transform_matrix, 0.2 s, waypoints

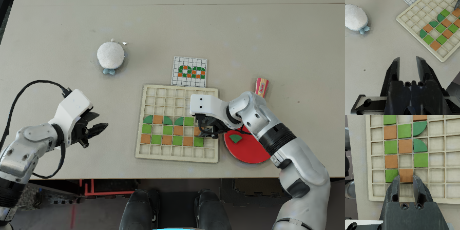R 309 -82 21, -4 55 -83, 99 -12 -12, 23. L 318 180 86, 51 -54 -68, -72 -70 1, 33. Camera 89 3 678, 38 -1 -93, -2 -100 0
right matrix: 0.164 0.986 -0.035 0.309 0.827 -0.118 0.550 -0.082 0.538 -0.120 -0.835 0.021; gripper: 0.023
left matrix: 0.478 -0.718 0.506 0.318 -0.478 -0.696 -0.536 0.180 0.737 0.014 -0.676 0.086; gripper: 0.033

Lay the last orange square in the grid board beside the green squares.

right matrix: 0.165 0.986 -0.036 0.309 0.827 -0.118 0.550 -0.082 0.538 -0.121 -0.834 0.021; gripper: 0.014
left matrix: 0.476 -0.719 0.506 0.318 -0.480 -0.695 -0.535 0.180 0.737 0.012 -0.676 0.086
